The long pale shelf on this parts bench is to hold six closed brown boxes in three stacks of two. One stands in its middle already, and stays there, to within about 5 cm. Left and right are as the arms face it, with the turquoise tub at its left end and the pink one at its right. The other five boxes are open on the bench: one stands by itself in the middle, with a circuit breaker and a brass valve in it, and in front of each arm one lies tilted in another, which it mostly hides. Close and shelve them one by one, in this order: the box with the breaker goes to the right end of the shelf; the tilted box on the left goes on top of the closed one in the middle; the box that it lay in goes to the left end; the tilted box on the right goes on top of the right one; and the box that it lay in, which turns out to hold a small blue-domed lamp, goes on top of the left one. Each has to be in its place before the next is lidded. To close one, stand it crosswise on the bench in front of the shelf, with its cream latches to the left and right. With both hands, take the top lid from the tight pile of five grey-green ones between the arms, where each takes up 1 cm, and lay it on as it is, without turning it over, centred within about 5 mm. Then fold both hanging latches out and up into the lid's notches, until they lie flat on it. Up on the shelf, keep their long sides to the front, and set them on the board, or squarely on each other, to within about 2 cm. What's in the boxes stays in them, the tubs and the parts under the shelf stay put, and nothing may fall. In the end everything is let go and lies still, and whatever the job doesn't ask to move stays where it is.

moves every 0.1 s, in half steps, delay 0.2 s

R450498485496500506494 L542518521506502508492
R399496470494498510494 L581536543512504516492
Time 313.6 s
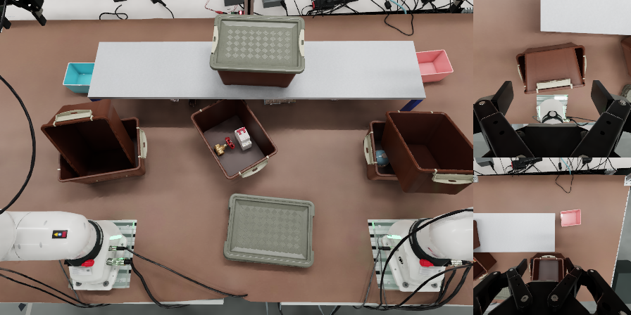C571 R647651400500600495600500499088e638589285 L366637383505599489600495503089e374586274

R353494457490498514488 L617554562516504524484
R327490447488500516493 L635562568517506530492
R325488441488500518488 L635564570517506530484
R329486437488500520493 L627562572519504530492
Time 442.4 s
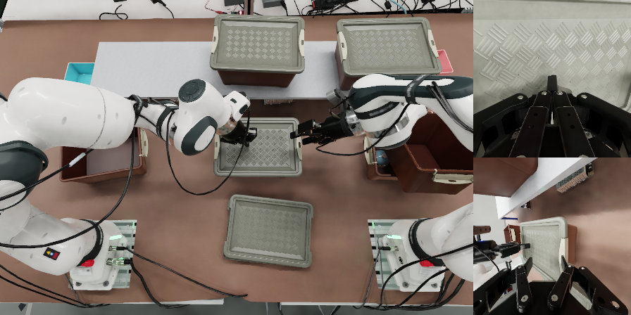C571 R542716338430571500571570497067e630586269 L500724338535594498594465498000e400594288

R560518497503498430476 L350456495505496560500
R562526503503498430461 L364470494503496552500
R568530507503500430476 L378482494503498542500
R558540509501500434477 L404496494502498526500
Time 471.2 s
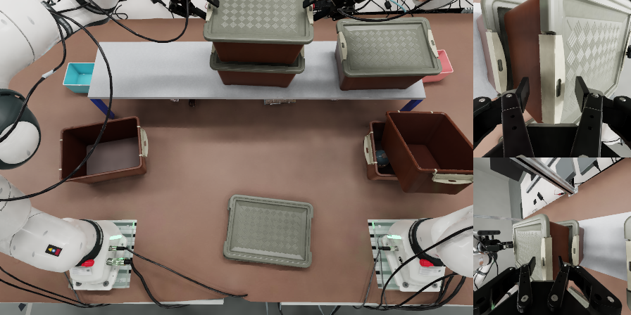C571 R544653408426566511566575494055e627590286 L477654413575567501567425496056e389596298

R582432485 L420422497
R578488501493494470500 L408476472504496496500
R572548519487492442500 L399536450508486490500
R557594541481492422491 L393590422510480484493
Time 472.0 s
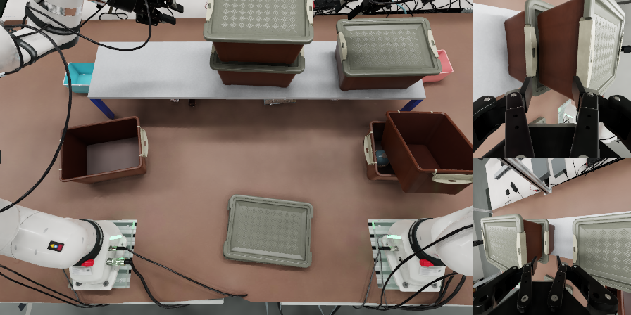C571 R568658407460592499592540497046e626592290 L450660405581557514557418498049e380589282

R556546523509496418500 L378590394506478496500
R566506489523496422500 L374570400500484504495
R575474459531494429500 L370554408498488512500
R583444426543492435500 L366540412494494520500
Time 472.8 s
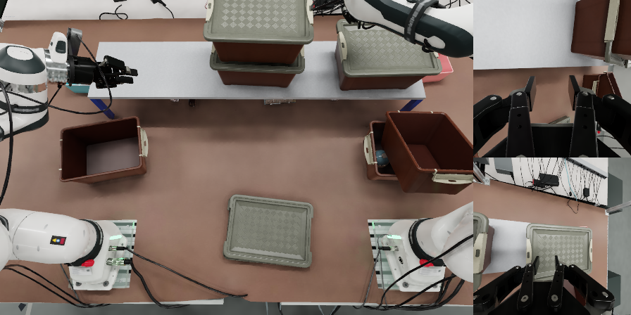C571 R591659401539589523591459502039e624591283 L409686377573564525565424506041e372585256

R529478437528490487500 L348508409473504546500
R510496478516494496500 L344512411471504547500
R500500508510498498500 L342514411471502549500
R492498520508500498500 L340516411471502549500
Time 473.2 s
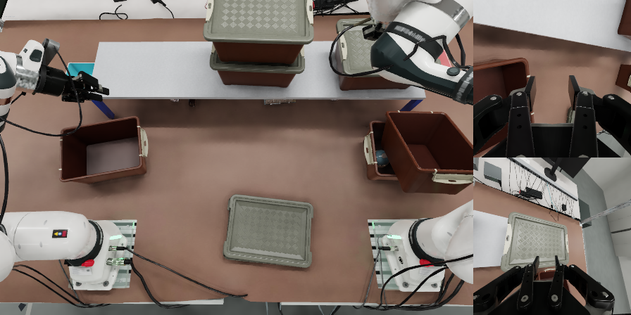C571 R599652387548579538585448501039e638586266 L388690365558580515579440512041e372586248

R490498518506502498500 L340516413471502551500
R492496514 L343518417471502549500
R494494510 L349518421473502550500
R494492506 L365524428475500546500
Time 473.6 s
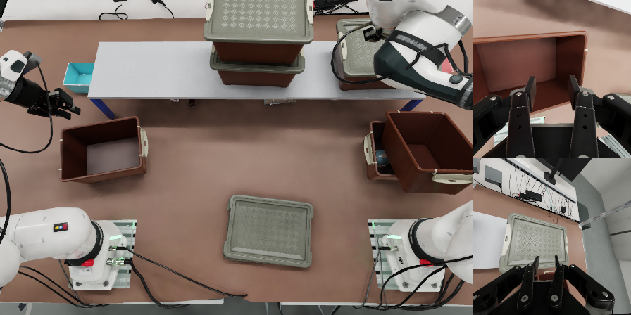C571 R600653388548577541585447500039e639586265 L364694351537593502592463516041e375587244

R494492504 L379532434477500542500
R498494502 L407548444481500534500
L427560457485500528500
L452578473492498522500
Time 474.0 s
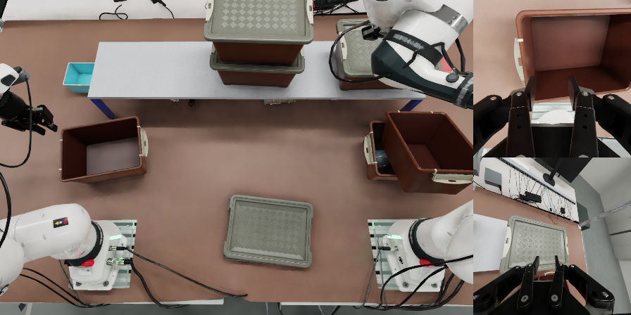C571 R599653389548577542585447499039e638586266 L345699340518598490597483516041e376587244

R504500496 L470592483494498516500
R502500496 L478570494494498512500
L480540500494498510500
L476514508496498510500
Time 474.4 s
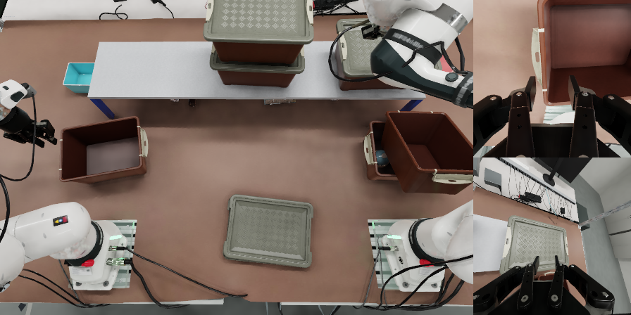C571 R599652389549577542585447499039e638586266 L341711334512598488598490516041e377587246

L474498512498498510500
L476494512498498510500
L476494512498498510500
L480494512498498510500
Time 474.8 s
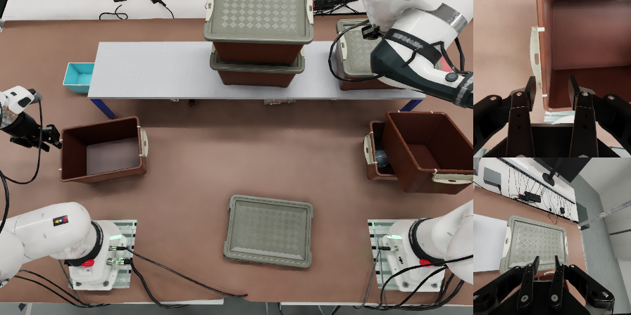C571 R599652389549577541585447499039e638586266 L341715333512598486598490517041e376586249

L484494510498498506500
L490498506
L494502502
hold
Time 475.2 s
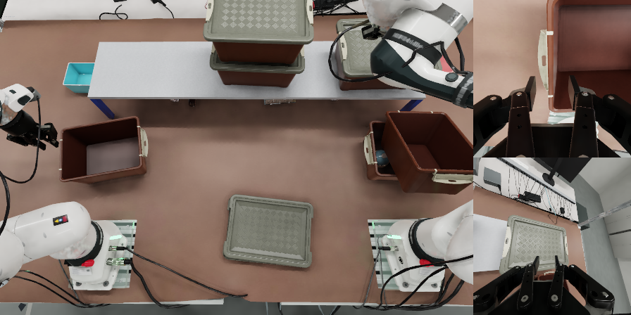C571 R599652389549577541585447499039e638586266 L339714334508599486598495517041e376586249

hold
hold
hold
hold
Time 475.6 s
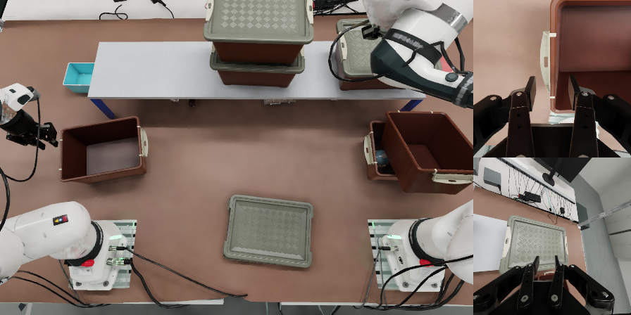C571 R599652389549577541585447499039e638586266 L338714335508599485598495518041e376586251

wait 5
L504520496
L506542492
L508564488
L510580486
L508580486
L508574488
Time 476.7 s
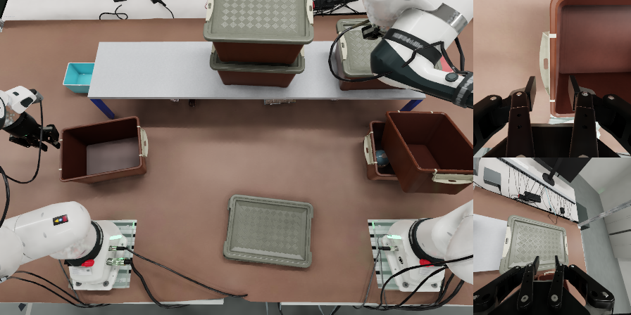C571 R599652389549577541585447499039e638586266 L338718334508599486598495518041e375586253

L506558492
L506544494
L506532496
L506522498
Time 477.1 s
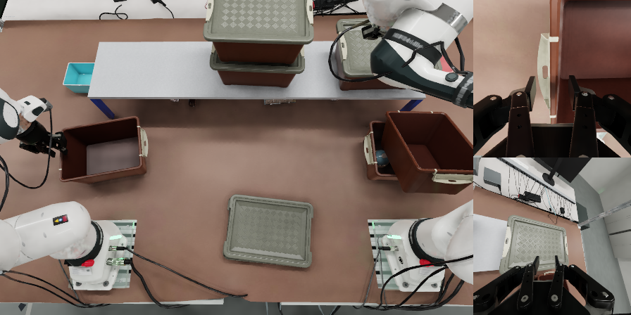C571 R599652389549577541585447499039e638586266 L339728332507599485598495518041e373585259

L508516498
L508512498
L508510498
L508510498
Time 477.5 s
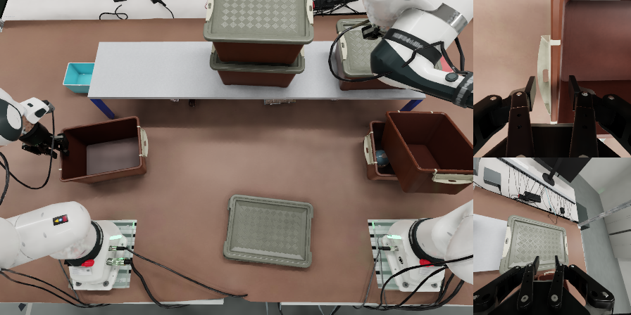C571 R599652389549577541585447499039e638586266 L339730332507598484598496518041e372585261

L508510498502502498460
L508510498502502498460
L506508500502502498461
L504504500502500498476
L502502502502500498489
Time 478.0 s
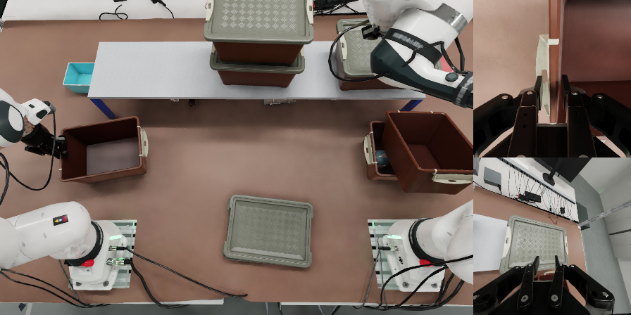C571 R599652389549577541585447499039e638586266 L339731332507599485598496518018e372585261

L502502502502500498489
L502502502502500498489
hold
hold
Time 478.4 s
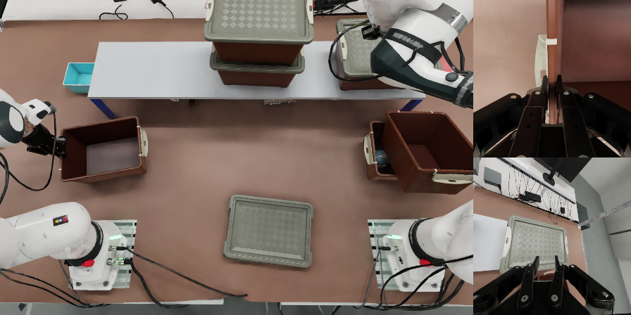C571 R599652389549577541585447499039e638586266 L340731332507599485598496518011e372585261

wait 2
L502488502
L502474502
L522464504500504498490
L544454507500506498490
L576446511500510498490
L600442514502512498490
L622446514502512500490
L632452508502510500490
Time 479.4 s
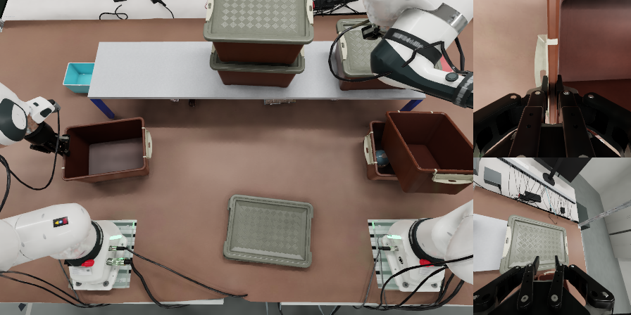C571 R599652389549577541585447499039e638586266 L345729333507598484599495513011e373585258

L642462501502508500490
L648468497500506500490
L652472497500504500490
L654476497500504502490
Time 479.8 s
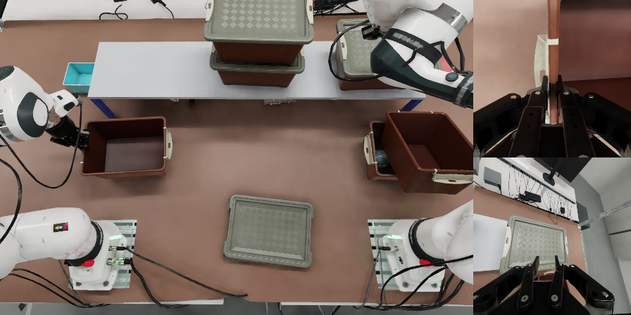C571 R599652389549577541585447499039e638586266 L367725336507599484600494506011e376586253

L656476499500504502490
L656478501500504500490
L656476507502504500490
L656478513502504500490
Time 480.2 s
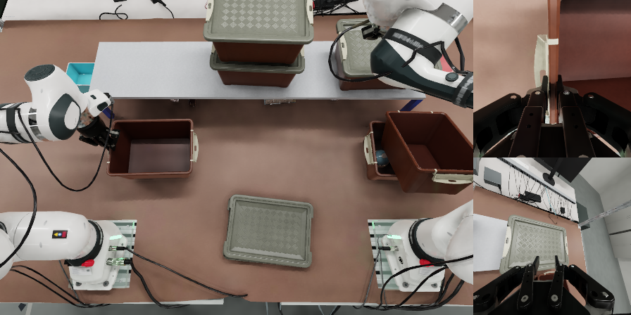C571 R599652389549577541585447499039e638586266 L388724335505599484600495503011e378586251

L660482515
L664488517500502498490
L668492517498502498490
L670494517
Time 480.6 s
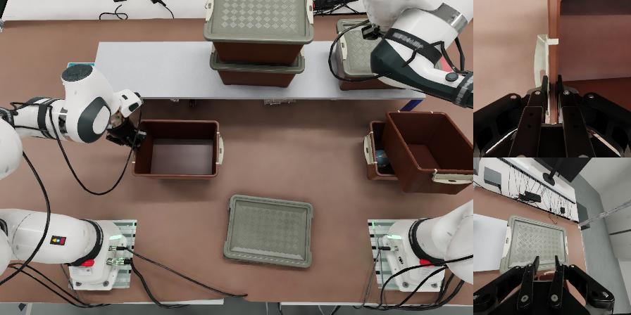C571 R599652389549577541585447499039e638586266 L411722335504599485600496499011e380586253

L670496515
L672496515
L666498513
L658498513
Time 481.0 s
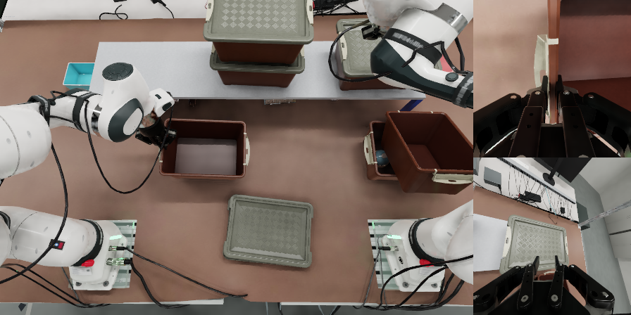C571 R599652389549577541585447499039e638586266 L434722335504599486600496497011e384586261

L632502514
L610504514
L572508515
L542510515
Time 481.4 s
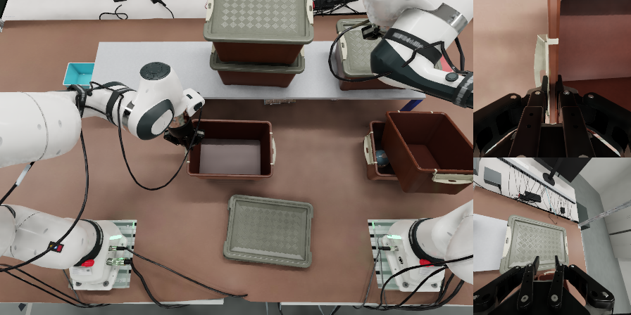C571 R599652389549577541585447499039e638586266 L455724335505599484600495498011e388587272

L522504514
L512494514
L510486514
L510482514
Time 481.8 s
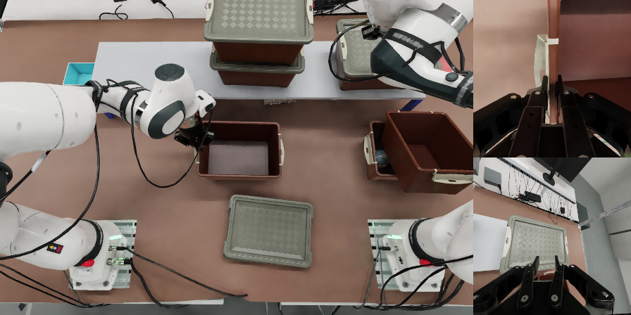C571 R599652389549577541585447499039e638586266 L461727335505598483600494498011e391589278

L510482514
L510484514
L508486510
L504490504
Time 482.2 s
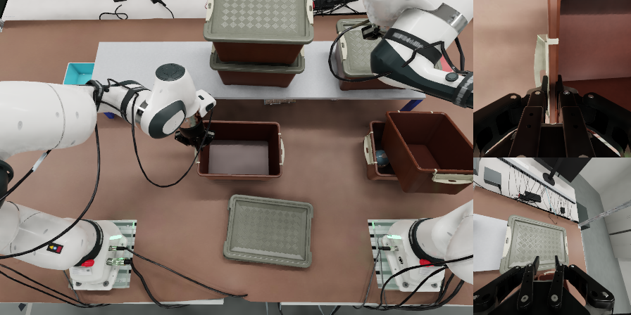C571 R599652389549577541585447499039e638586266 L461727336505598484600494498011e391589279

L500494500
L496498498
L496498498
L496500498
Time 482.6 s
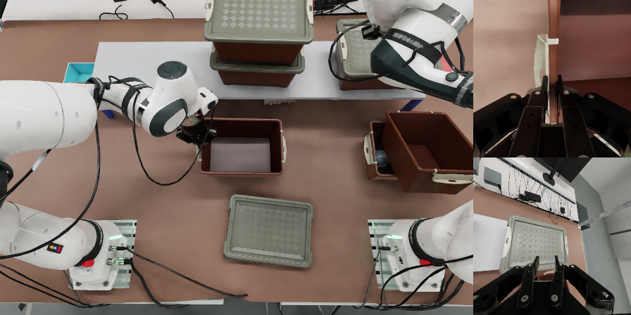C571 R599652389549577541585447499039e638586266 L462725337505599485600494498011e391589279

hold
hold
hold
L500508500
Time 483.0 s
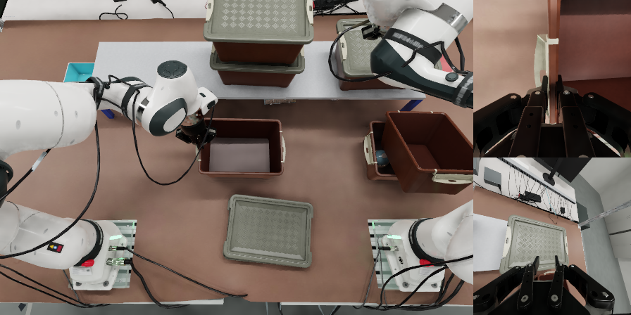C571 R599652389549577541585447499039e638586266 L462725337505599484600495499011e391589279

L500516500
R485524458496502506500 L500524500
R467548417490504512500 L500530500
R456568381488506516500 L502536500
R453576357488508518500 L504538502
R457578345488510520500 L504532502
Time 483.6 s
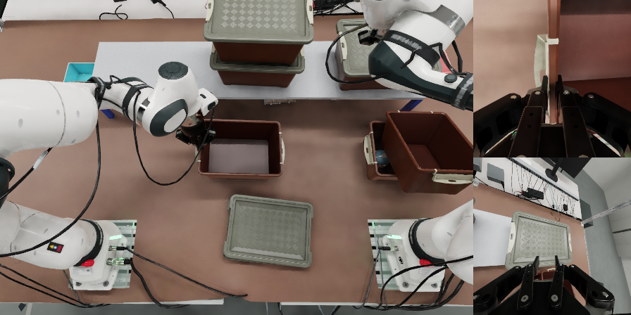C571 R595656384546580538587450501039e638586265 L461727337504599484600496498011e391589280

R461578343488510520500 L502526502
R465576345490510520500 L500522500500500498525
R465578347490512520500 L500518500500500498525
R463578351490512520495 L498492504502500498525
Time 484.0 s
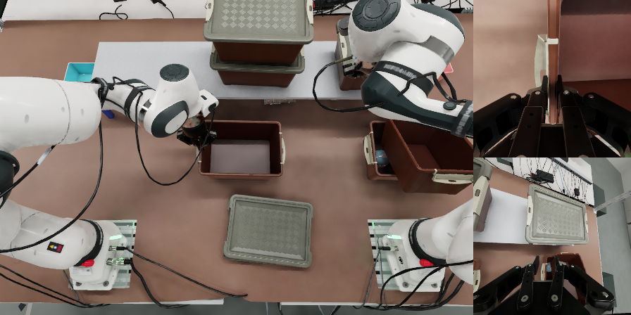C571 R586668364539588528591458502039e642586261 L462729337504599484600495498011e392590282

R461580353490510520495 L498466508502500498515
R461580357492510522494 L498444504
R461580357492510522500 L498426496
R463580357492512522500 L509432456504502500500
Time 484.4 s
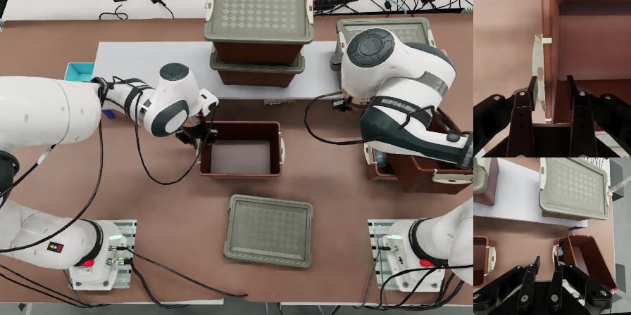C571 R578680342532593518594467501034e646586256 L462728338505599484600495498036e392590281

R465580357490512522500 L521444418508504500500
R465578359490512520500 L536464375512504500500
R465578361490512520500 L541480343516504502500
R465578361492512520500 L541490331518502502495
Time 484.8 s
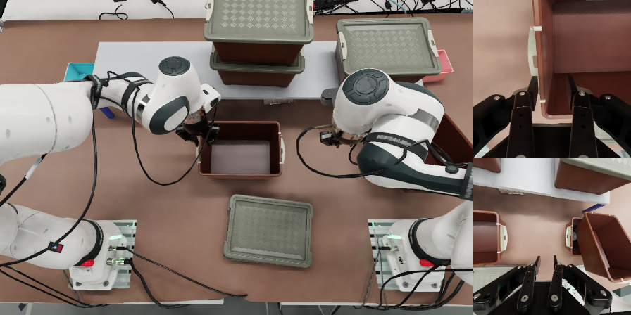C571 R569692321523597509597477499033e650587254 L466719335504599487600495496036e390588273

R465580361492512522500 L541492333520502500495
R468580367492512520495 L537498345520502500493
R472580373492512518495 L535502357520502498500
R478580386496512516494 L530514373516500498500
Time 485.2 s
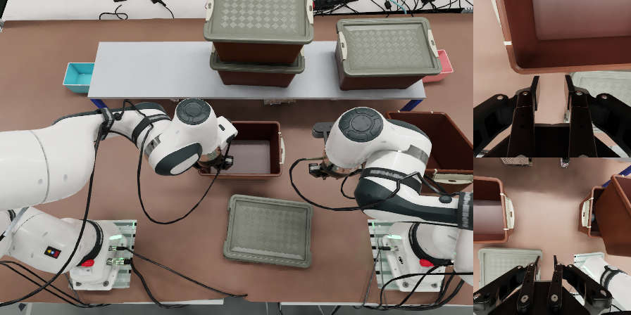C571 R561704300513599500599487497033e651587253 L475717310501600495600499493031e389587260

R482584394498512514500 L526526386514500498500
R484590404500510512500 L520544408508500500500
R486594410500508508500 L517560424
R493600424502508504500 L517578434498502500500
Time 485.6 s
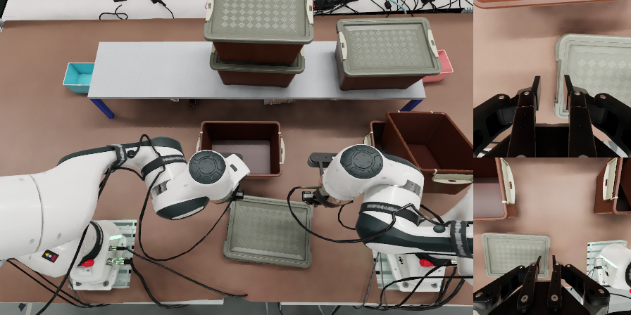C571 R555715282504600496600496494028e650587253 L482719289501600502600500492029e389587253

R497602436506506502500 L519592438492502500500
R501606446508506500500 L519602438486502500500
R503606448508506498500 L521606434482500500500
R507578462506504498500 L517582448482500500500
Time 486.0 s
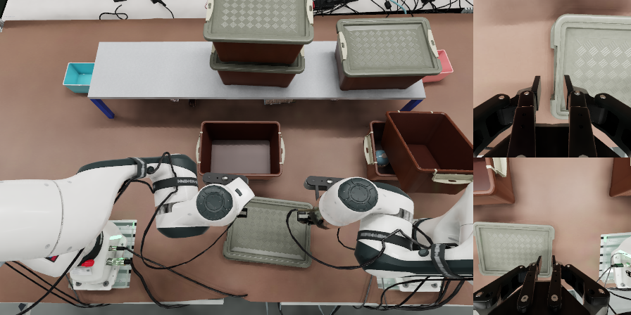C571 R552728271499600497600500493028e642586255 L484727279500600507600501491029e393588258

R510548480 L515552462484498500500
R510522498 L512526480490500500500
R508506508 L508510492
R506500508 L506504496
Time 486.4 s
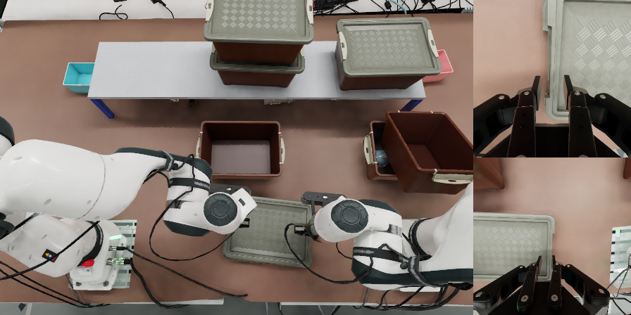C571 R552739265500600498600500491028e630586258 L485738273499600500600501491029e401591273

R506500508 L502504496
R508500508 L500504496
R508500506 L498504498
R508500506
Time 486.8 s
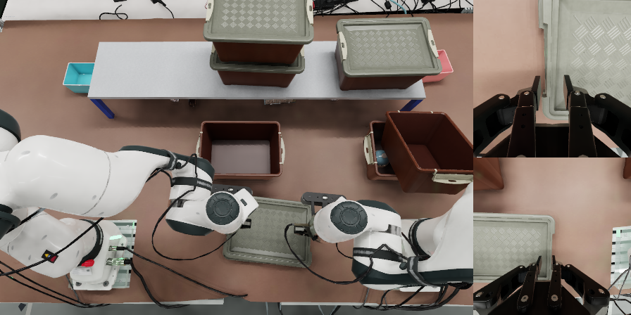C571 R552740265500600499600500491028e629586258 L486739272500600500600500490029e402591275

R508500504
R506498502
R504498500
R502496500
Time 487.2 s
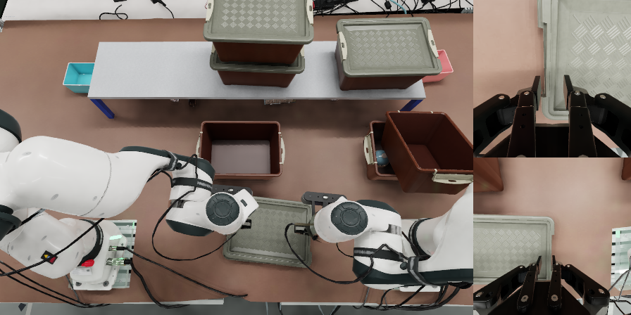C571 R552740266500600500600500491028e629586258 L487739272500600500600500490029e402591275

R502496500
hold
hold
hold
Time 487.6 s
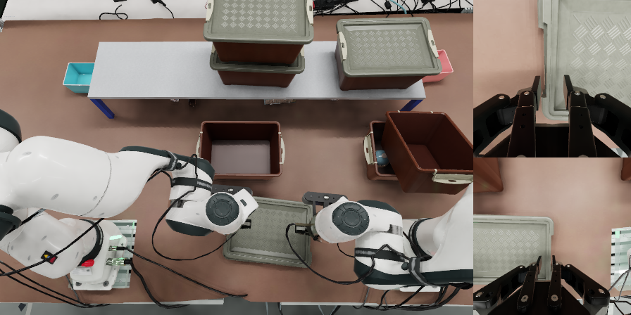C571 R553740266500600500600500491028e629586257 L486739272500600500600500490029e402591275

hold
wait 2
R500510498 L502510502
R500520498498502500500 L502520506
R500530498498504500500 L502530506500502500500
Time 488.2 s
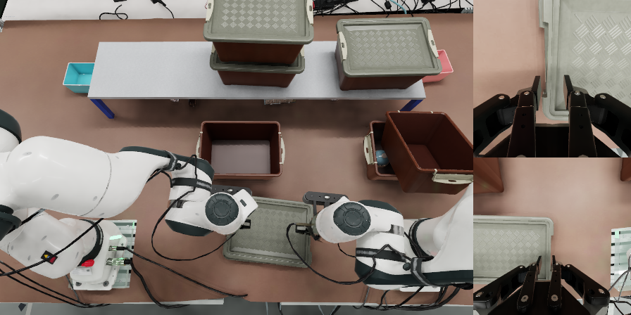C571 R553739266500600500600500491028e630586257 L486739272500600500600500490029e402592275

R500538496 L502538502
R498546496498506498500 L502542500496504502500
R498550496498506498500 L504542498496504502500
R496550496 L508538498
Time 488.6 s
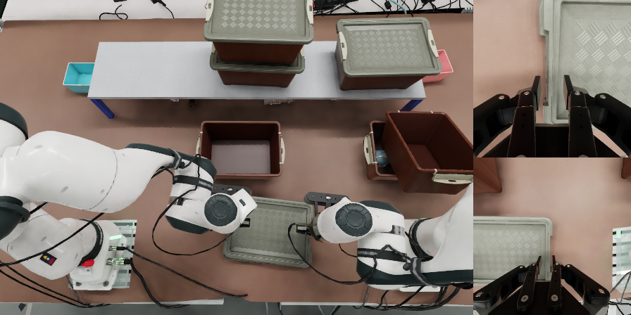C571 R553741266499600501599501489028e628586258 L486743274500600502599500489029e404593278

R496548496 L512532498
R494542496 L514524496
R494536496 L514518498
R492530496 L514514498
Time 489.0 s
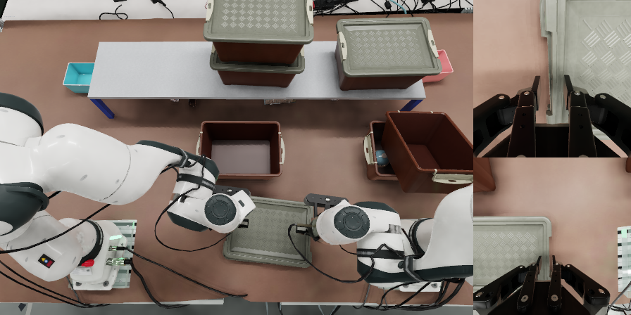C571 R554746266499600502599501487028e623587260 L485748274500600501599500487029e408595282

R490524496 L512512500
R490522496 L512510500
R488522498 L512510500
R488522498 L512508500
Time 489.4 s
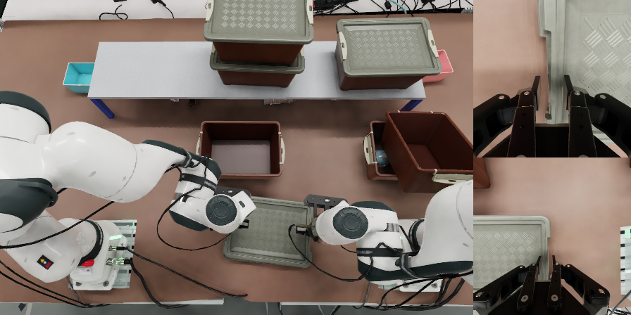C571 R554748266499600502599501487028e619587262 L485750274500600500599500487029e409597283

R488522498 L512508500
R488520498 L512506500
R488518500 L512506500
R488518500 L512504500
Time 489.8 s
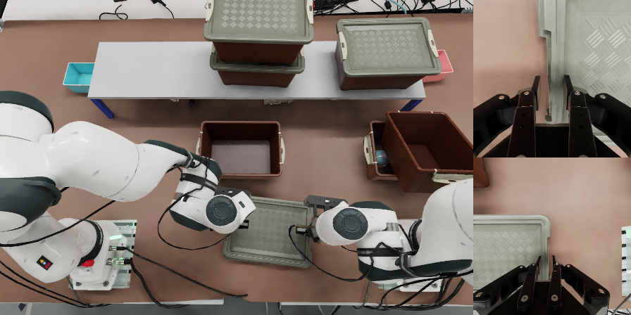C571 R555749265499600502599501488028e618588262 L485751274500600500599500487029e410597284

R488516500 L512504500
R490516500 L514504500
R492512500 L514504500
R496508500 L512504500
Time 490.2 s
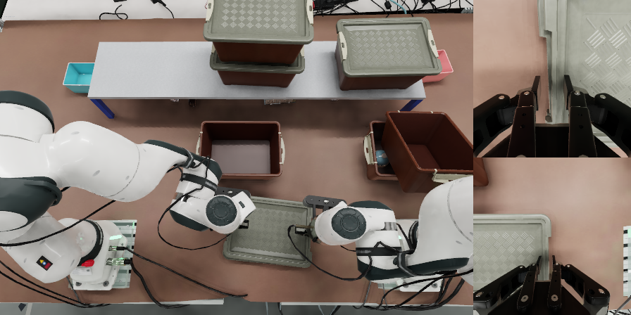C571 R554750265499600501599501487028e617588263 L485751274500600501599500487029e410597284

R500502500 L510502500
R502502500 L510502500
R504502500 L510502500
R504502500 L510502500
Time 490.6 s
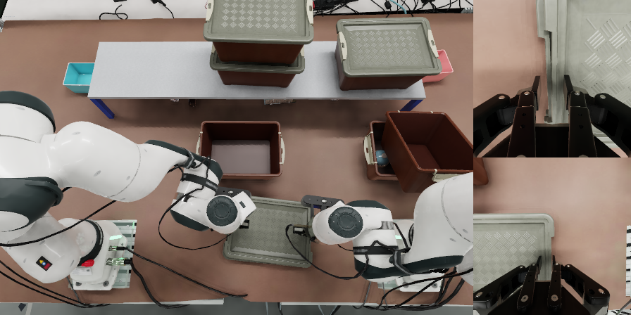C571 R553751265499600500599501487027e615588264 L485752274500600501599500487029e411598284

R506502500 L510502500
R506502500 L510502500
R506502500 L510502500
R506502500 L510502500
R506502500 L510502500
R506502500 L510502500
R504502500498498498472 L510502500498500500471
R504502498498498498472 L510502500498500500471
R506502498500500498473 L508502500498500500472
R506498496500500498487e506498496 L504502500498500500488
R504496496500500498488 L504502500498500500488
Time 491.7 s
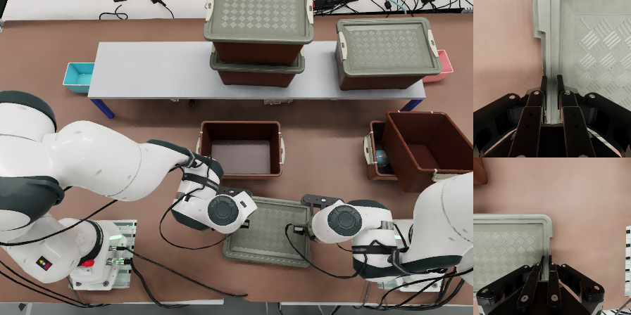C571 R553751266500600500599500487012e615588264 L486752274500600501599500487013e411598284

R504496496500500498488 L504502498498500500488
R504496496500500498488
R504496496
R504496496
